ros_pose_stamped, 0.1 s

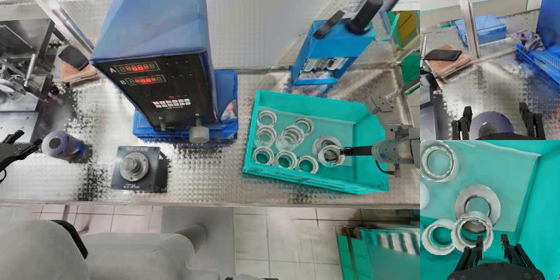R 315 -579 104, 25 0 -97, 3 -100 1, 27. L 359 438 186, 88 -36 -30, -38 -93 -1, 72. Camera 140 -199 735, 33 8 -94, 1 -100 -9
right_pose: {position: {x: 0.3153, y: -0.5794, z: 0.1037}, orientation: {x: 0.992, y: 0.015, z: 0.124, w: 0.002}}
right_gripper: {position: 0.0269}
left_pose: {position: {x: 0.3587, y: 0.4380, z: 0.1861}, orientation: {x: 0.791, y: -0.157, z: 0.581, w: 0.110}}
left_gripper: {position: 0.0724}

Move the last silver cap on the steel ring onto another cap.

right_pose: {position: {x: 0.3146, y: -0.5783, z: 0.0877}, orientation: {x: 0.992, y: 0.014, z: 0.124, w: -0.001}}
right_gripper: {position: 0.0281}
